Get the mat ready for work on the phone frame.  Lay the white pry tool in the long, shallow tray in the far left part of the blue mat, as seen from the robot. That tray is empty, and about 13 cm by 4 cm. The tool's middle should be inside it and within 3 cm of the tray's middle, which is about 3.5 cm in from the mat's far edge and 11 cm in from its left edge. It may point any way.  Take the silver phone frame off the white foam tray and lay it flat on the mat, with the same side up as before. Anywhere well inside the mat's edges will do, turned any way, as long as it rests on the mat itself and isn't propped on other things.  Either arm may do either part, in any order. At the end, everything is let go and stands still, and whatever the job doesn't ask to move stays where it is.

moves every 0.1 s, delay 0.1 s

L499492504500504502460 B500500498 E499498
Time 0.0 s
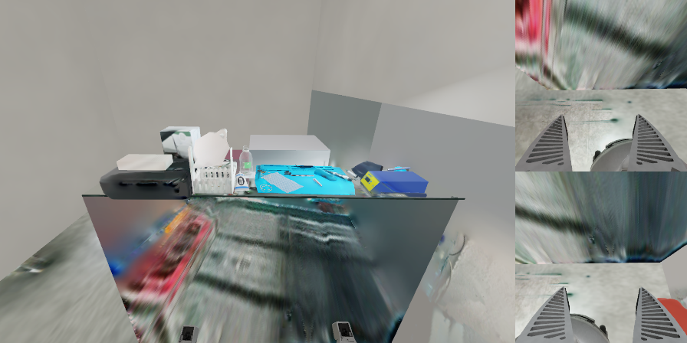C524 R565719348499587549600501500119e555612232 L454721346501588547600499500119e440612232 E500524

L497484509499508504460
L493474515498513507460
L491467519498516509469
L489463521499517510478
L489462521499517510500
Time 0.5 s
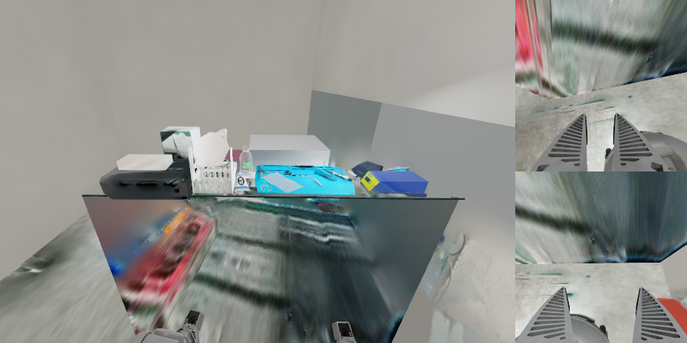C524 R565719348499587549600501500119e555612232 L455708352502590544597509477042e430610241 E500524

L490462520499517510500
L489462520499517510500
L490462519499517510500
L490461520499517510500
L493461518498517509500
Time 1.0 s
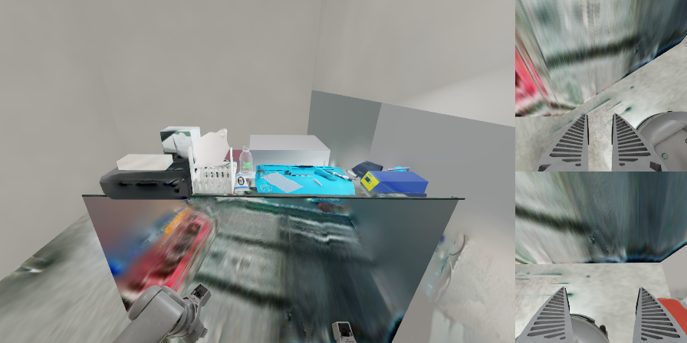C524 R565719348499587549600501500119e555612232 L453693359501591541584521451042e416603257 E500524

L503459514496519509500e498489533
L504454515497521510500e485477541
L501452517498521510500e475466545
L497454520499518509500
L496458519499517508500
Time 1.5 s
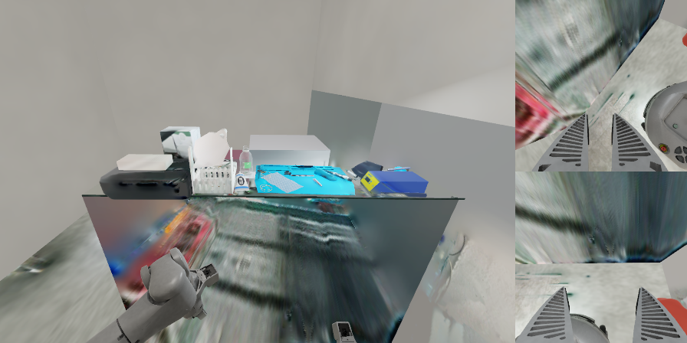C524 R565719348499587549600501500119e555612232 L456676363502594535560527425042e411594272 E500524

L498457519500517507500
L501457517500518507500e479445538
L503456516500518507500
L501452521501517507500
L506454517500518507500
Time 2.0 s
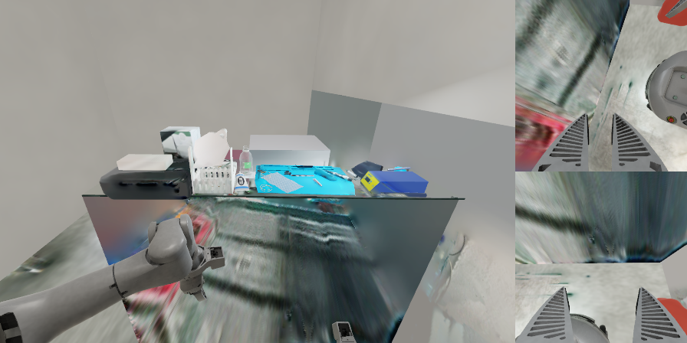C524 R565719348499587549600501500119e555612232 L459659367501595530529528409042e402571290 E500524

L507453517500518506500
L509452517500518505500
L511454515500519505500
L513454513500519505500
L514454511500519505500
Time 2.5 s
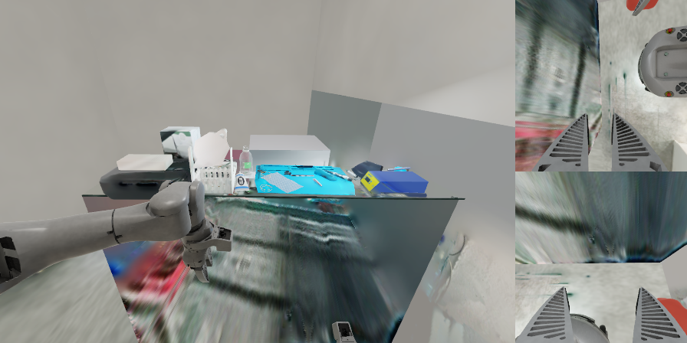C524 R565719348499587549600501500119e555612232 L464642369501597524495524403042e401546301 E500524

L515454511500518504500
L517454510499519504500
L518456507498519504500e515446508
L520455507499519504500
L522454508499519503500
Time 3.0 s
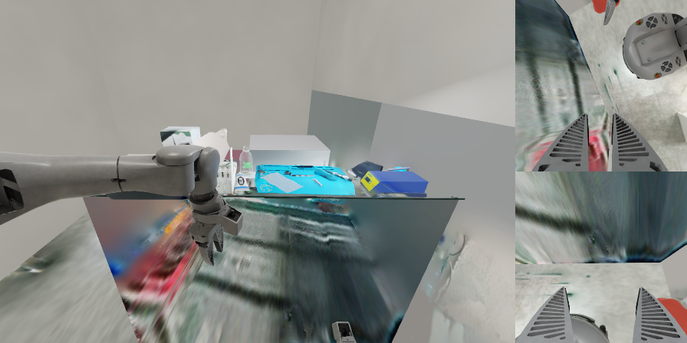C524 R565719348499587549600501500119e555612232 L472624370500598518462517409042e407521306 E500524

L522458503497520503500
L523457503497520503500
L524457502497519502500
L524458500496519502500
L524460499495519502500
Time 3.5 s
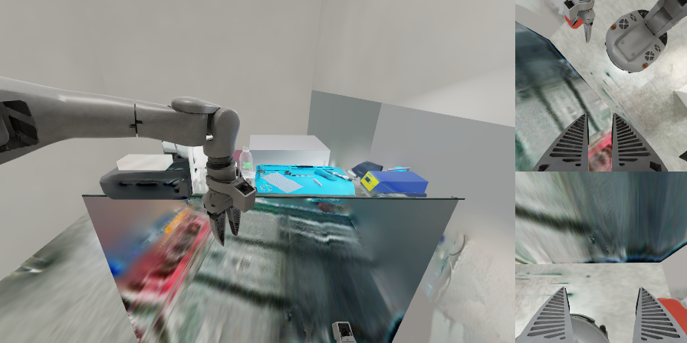C524 R565719348499587549600501500119e555612232 L482606369501600509433507426042e419500308 E500524

L520467500495515501500
L515475501496511501500
L508486501498506501500
L504493502e511491497
hold
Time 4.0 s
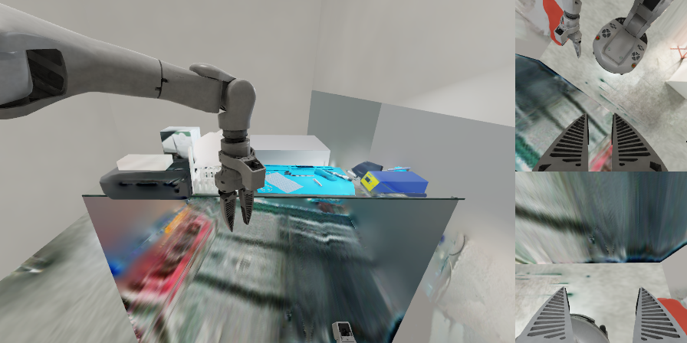C524 R565719348499587549600501500119e555612232 L489595368500600501421501439042e434487307 E500524

L502498500
L502499500
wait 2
B505500497
B510499494
B514499492
B518499491
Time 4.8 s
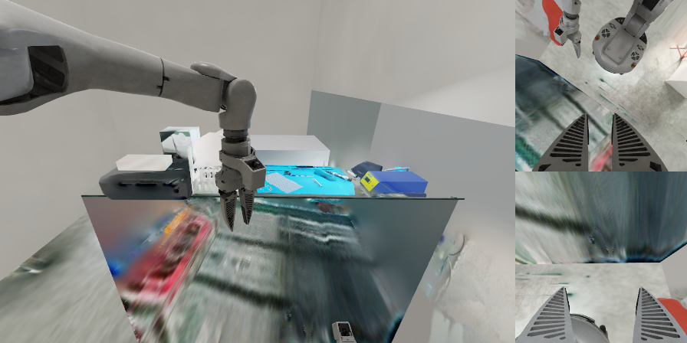C524 R565719348499587549600501499119e555612233 L490595369500600501420501440042e435486308 E500524

B521499490
B522498490
B522498490
B522498490
B522498490
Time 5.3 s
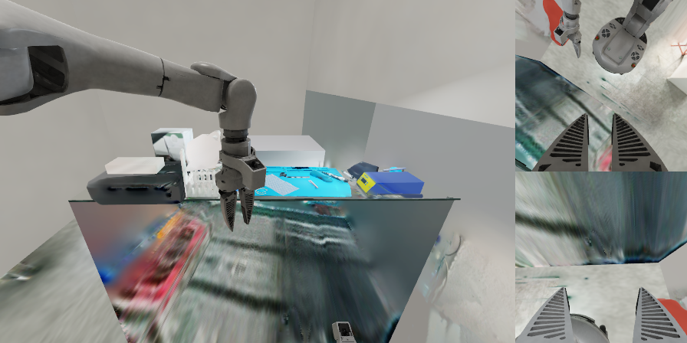C524 R565718349499587549600501499119e554611234 L490594370500600501420501440042e435485309 E500524

B522497490
B522497490
B522497491
B522497491
B522497490
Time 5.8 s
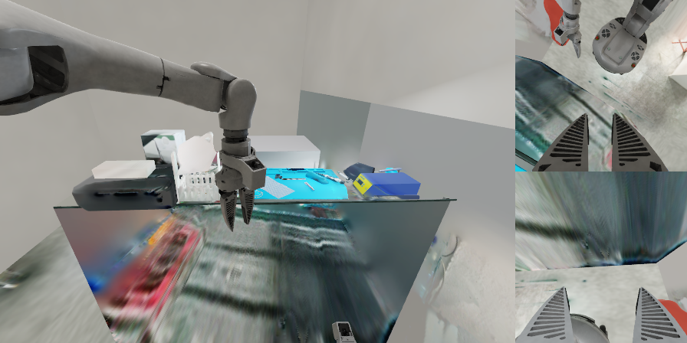C523 R567716353500587549600501498119e556609237 L493592374500600501419501441042e437483314 E500524

B522497490
B522497490
B522497490
B522497490
B522497490
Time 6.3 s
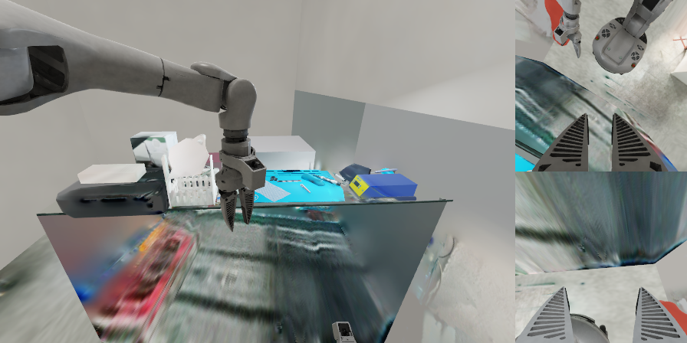C524 R564719349499587549600501500119e554612233 L489595369500600501420501440042e434486308 E500524

B522497490
B522497490
B522497490
B522497490
B522497490
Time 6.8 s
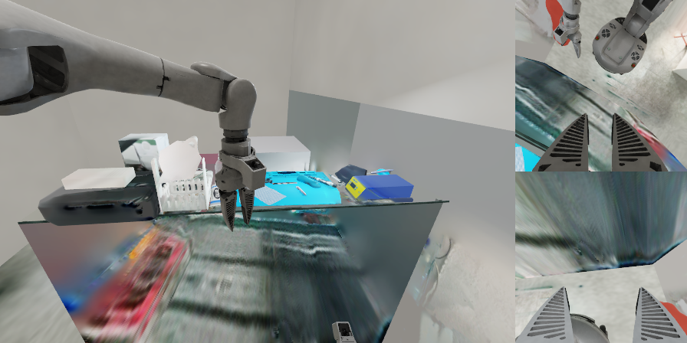C524 R567720347499587549600501499119e557613232 L492596367500600501420501440042e437487307 E500524

B522498490
B522498490
B522498490
B522497490
B522497490
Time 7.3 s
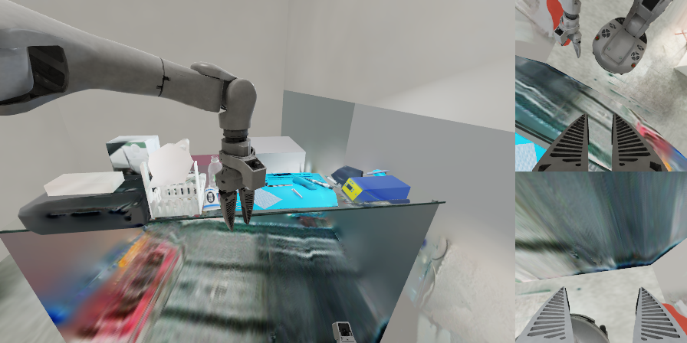C524 R563718348499587549600501499119e553612232 L488594368500600501420501440042e434486307 E500524

B522497490
B522497490
B522497490
B522497491
B522497491
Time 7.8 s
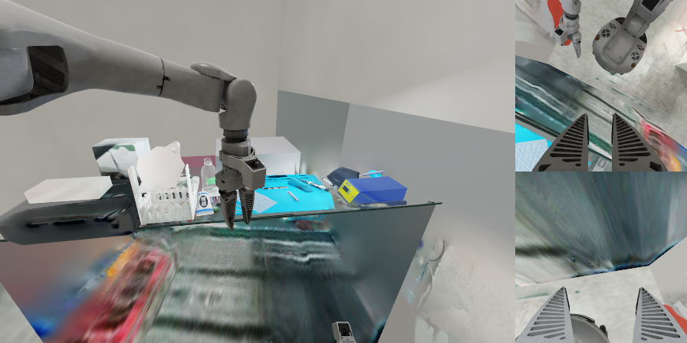C524 R564719348499587549600501499119e554613233 L489595369500600501420501440042e435486308 E500524

B522497490
B522498490
B522498490
B522498490
B522497490
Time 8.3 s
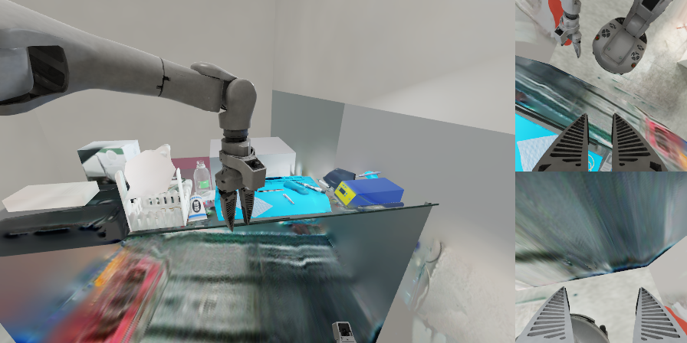C524 R562718347499587549600501499119e552611232 L487594368500600501420501440042e433485307 E500524

B522497490
B523497490
B523497490
B523498490
B522498490
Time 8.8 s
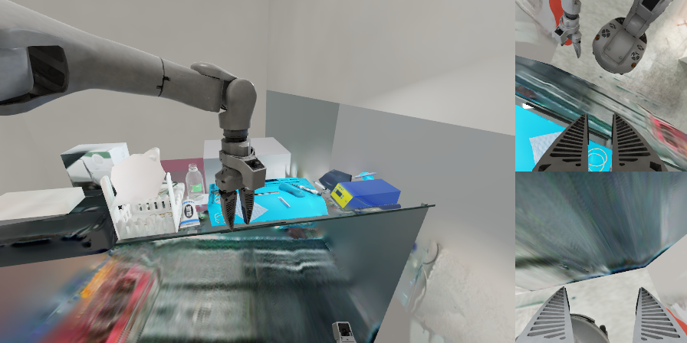C523 R564720350500587549600501498119e552613234 L489596371500600501419501441042e434487311 E500524

B522498490
B522497490
B522497490
B522497490
B522497490
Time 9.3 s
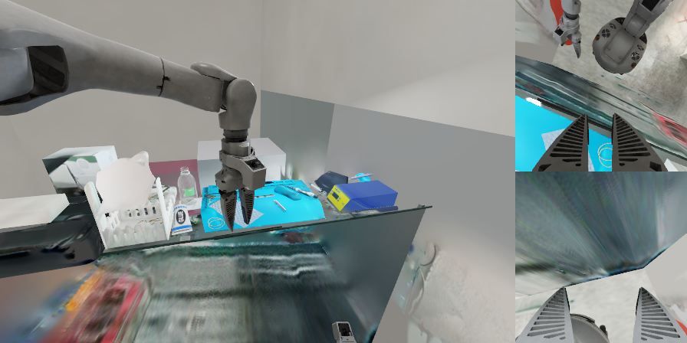C524 R562718349499587549600501499119e552611234 L487594370500600501420501440042e432485309 E500524

B522498491
B522498491
B522498490
B523497490
B523497490
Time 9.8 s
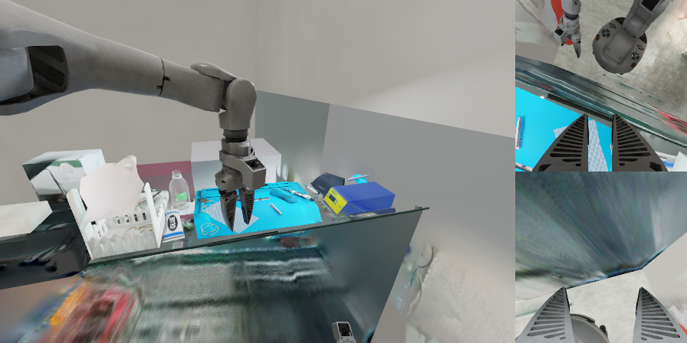C523 R566717349499587549600501499119e555610234 L491593370500600501420501440042e436484309 E500524

B523497490
B523497490
B522498490
B522498490
B522498490
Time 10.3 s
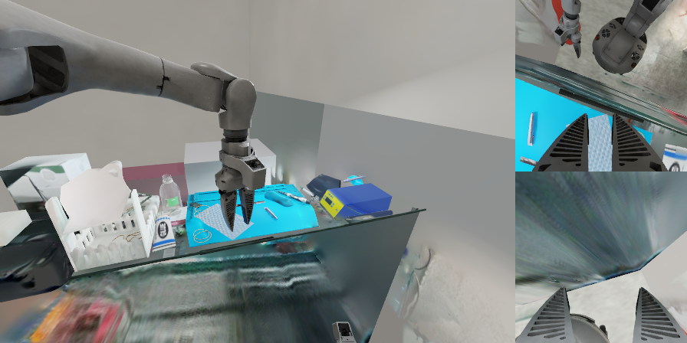C524 R563719350499587549600501500119e554612235 L488595371500600501420501440042e434486310 E500524

B522498490
B522497490
B522497490
B522497490
B523498490
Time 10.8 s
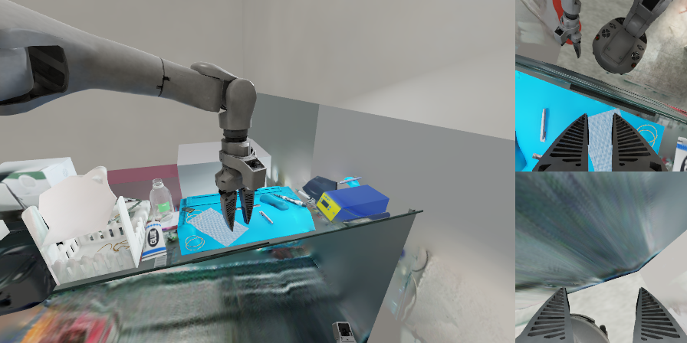C524 R560720348499587549600501499119e550614233 L485596369500600501420501440042e430487309 E500524

B523498490
B523498490
B523498490
B522497490
B522497490
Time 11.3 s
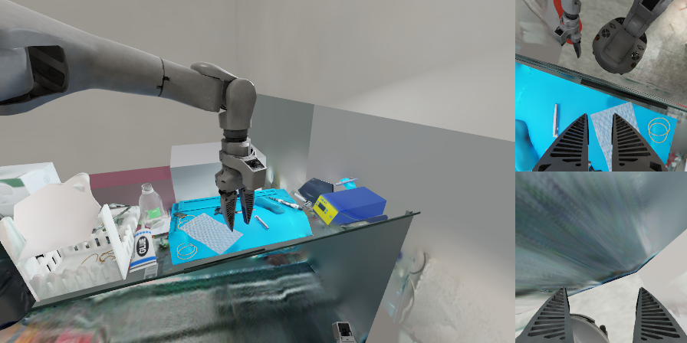C524 R563719349499587549600501499119e552613234 L488595370500600501420501440042e433487309 E500524

B522497491
B522498491
B522498490
B522498490
B523498490
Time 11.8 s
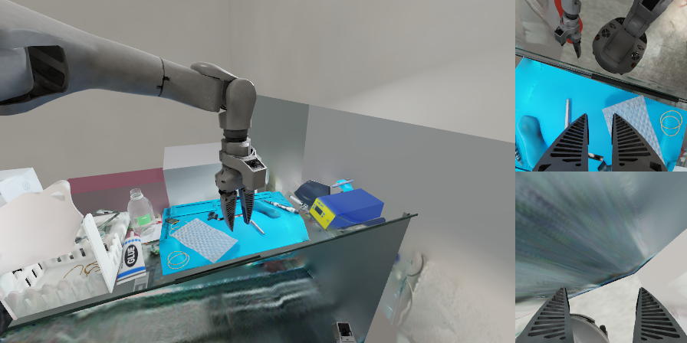C524 R565720349499587549600501500119e556614234 L490596370500600501420501440042e436488309 E500524

B523498490
B523498490
B523498490
B522498490
B522497490
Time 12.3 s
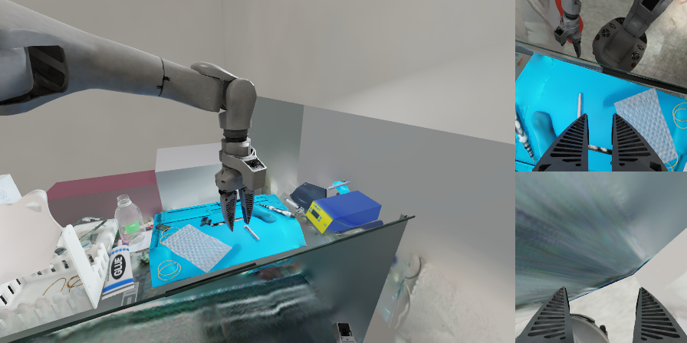C524 R563720350499587549600501500119e554613234 L488596370500600501421501439042e434487308 E500524

B522497490
B522497490
B522498490
B523498490
B518498493
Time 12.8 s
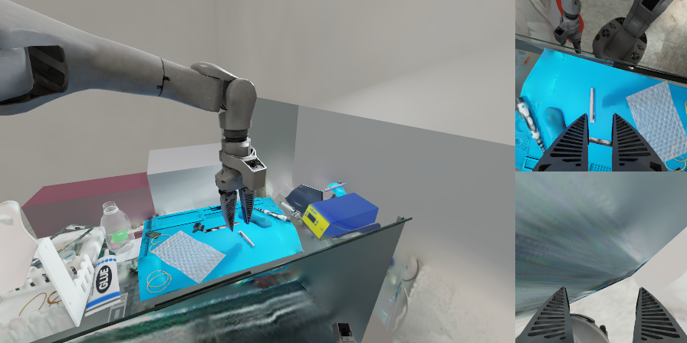C524 R564718349499587549600501500119e554611234 L489594370500600501420501440042e434485308 E500524

B513499496
B508499498
hold
hold
hold
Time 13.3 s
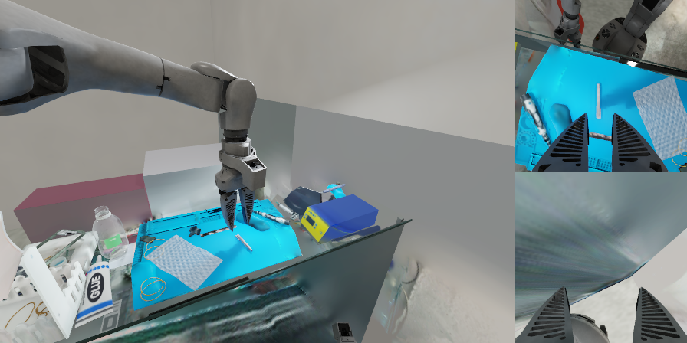C524 R561722350499587549600501501119e552616235 L485598370500600501421501439042e432489308 E500524

hold
L502502498e503498499
L508508492499503500500e513494498
L515515486498505500500e526488497
L516518484498505500500e536484494
L512517488499504501500e541482490
L506512494501502501500e542483487
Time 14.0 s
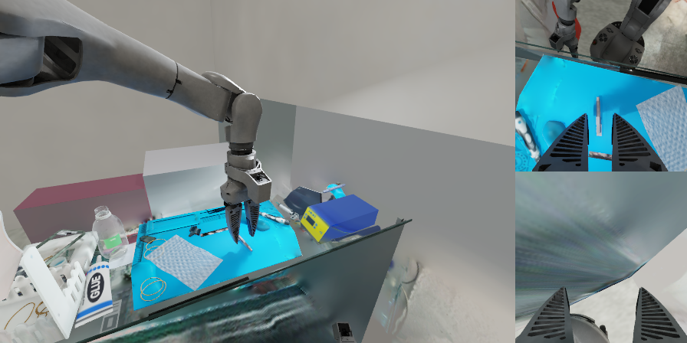C524 R561722350499587549600501501119e552616235 L489606365501600498419499442042e442485307 E500524

L501506502503499500500e537485485
L498501506504498500500e529488486
L498498505e519493490
L500498501e509497496
L501499500
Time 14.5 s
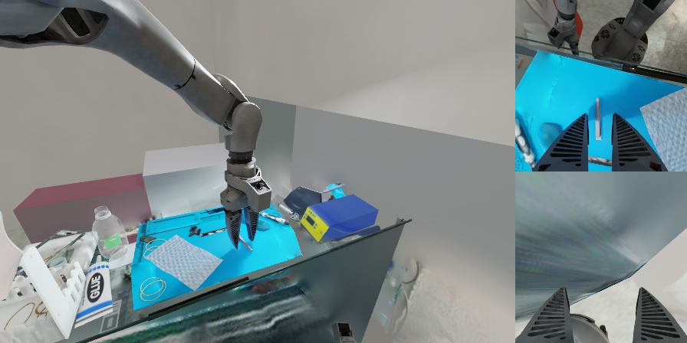C524 R561722350499587549600501501119e552616235 L489609365500600501420501440042e456479302 E500524

L501499500
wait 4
L501501500
L502502500
L502502500
L503503500500501500500
L503503500
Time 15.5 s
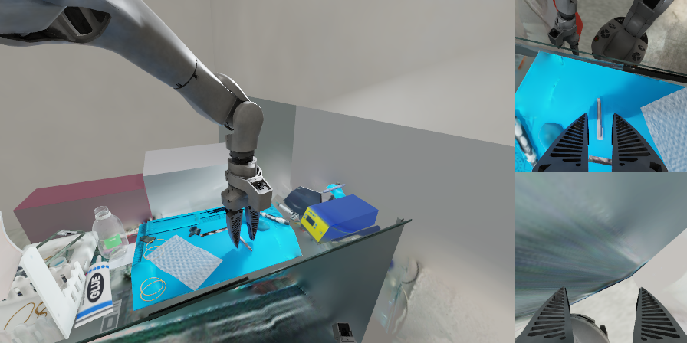C524 R561722350499587549600501501119e552616235 L490609366500600501419501441042e457479302 E500524

L502503499
L501503500
L500504500
L500504500
L500504500
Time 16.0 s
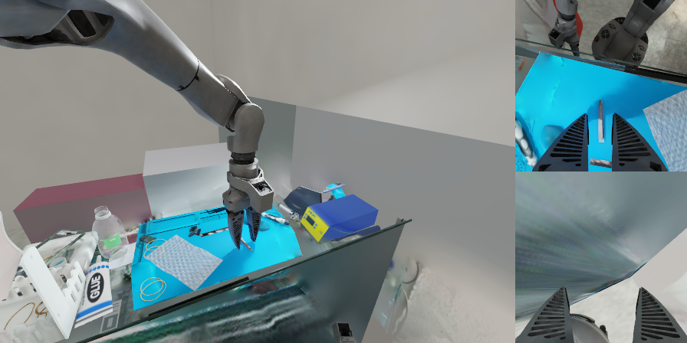C524 R561722350499587549600501501119e552616235 L490610365501600501419501441042e458480302 E500524

L499504500
L499504500
L498505500
L498505500
L498505500
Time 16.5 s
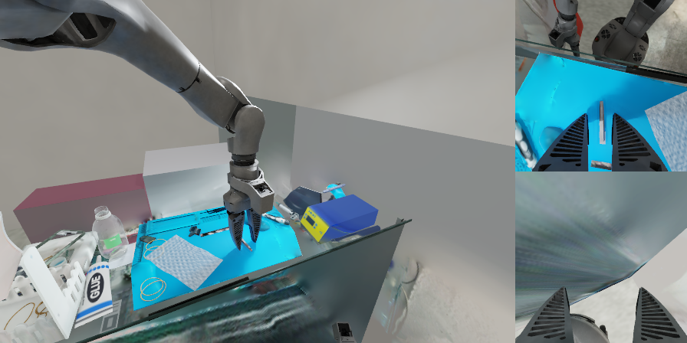C524 R561722350499587549600501501119e552616235 L491611365501600501419501441042e458480302 E500524

L498505500
L497505500
L500500500
hold
hold
hold
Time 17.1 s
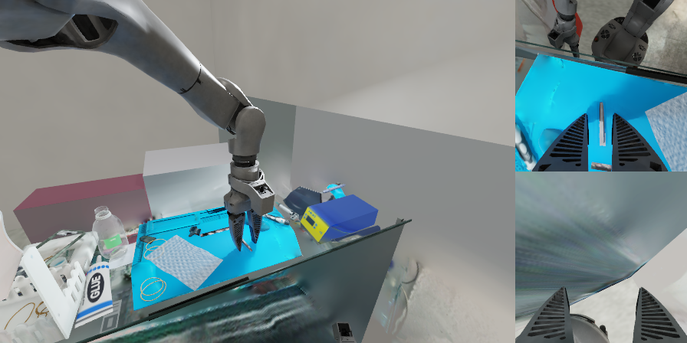C524 R561722350499587549600501501119e552616235 L491611365501600501419501442042e458480303 E500524

L499500501
L500498501
L500498500500500499463
L500499500500500499463
L499500500500500500482
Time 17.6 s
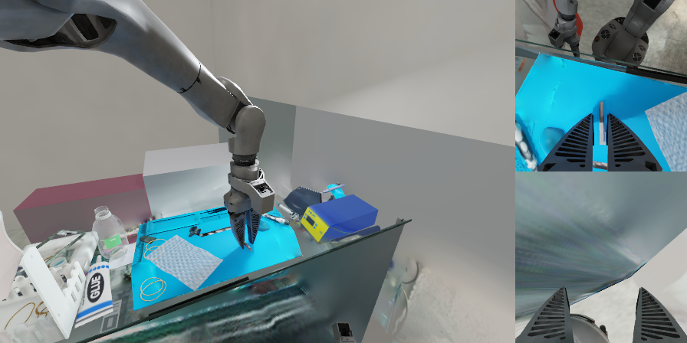C524 R561722350499587549600501501119e552616235 L491611365501600501419501441016e458480302 E500524

hold
hold
hold
L499496500
L500492500
L501484500
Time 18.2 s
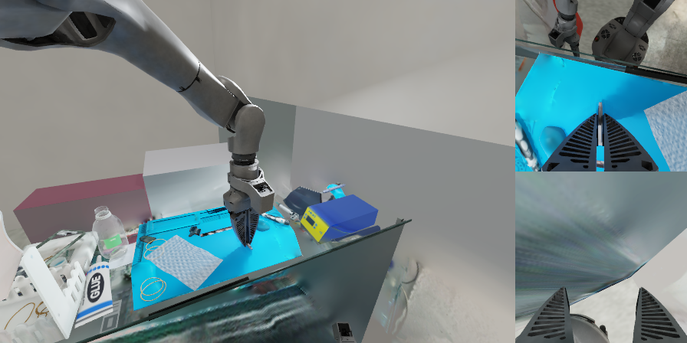C524 R561722350499587549600501501119e552616235 L490610366500600501419501441008e457480302 E500524

L502477500
L502475501
L502476501
L501486500
L501495500
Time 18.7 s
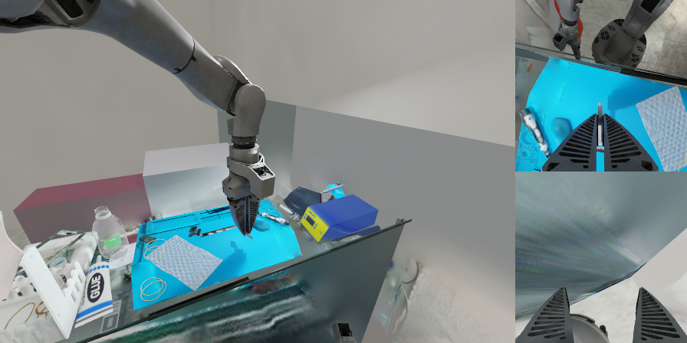C524 R561722350499587549600501501119e552616235 L490599366500600501419501441008e456477299 E500524

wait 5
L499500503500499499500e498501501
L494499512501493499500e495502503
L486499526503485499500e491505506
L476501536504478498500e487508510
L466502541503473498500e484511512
